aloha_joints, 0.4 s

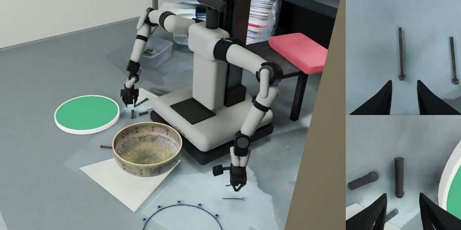R joints -20 84 -61 -112 15 34 -23, 238 -379 75, 0 0 -100, 86 -51 0, 39. L joints -18 92 -65 -102 36 23 -16, 179 456 75, 0 -1 -100, -64 -77 1, 30. Camera 1105 1315 1300, -47 -68 -56, -82 57 0
[-0.314, 1.606, -1.132, -1.784, 0.623, 0.400, -0.283, 0.33, -0.346, 1.473, -1.063, -1.952, 0.271, 0.600, -0.410, 0.44]

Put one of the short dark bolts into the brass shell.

[-0.305, 1.600, -1.127, -1.770, 0.621, 0.393, -0.277, 0.33, -0.339, 1.470, -1.063, -1.946, 0.269, 0.601, -0.407, 0.44]
